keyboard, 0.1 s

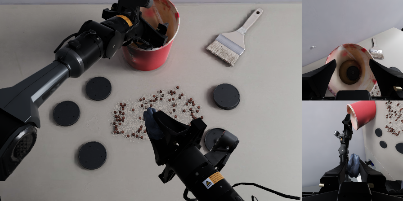R 8 572 199, -58 13 80, -32 87 -37, 33. L -14 662 505, 41 57 71, 87 0 -50, 93. Camera 850, -1 92 40, 100 1 0

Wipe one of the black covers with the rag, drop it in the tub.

R> x33
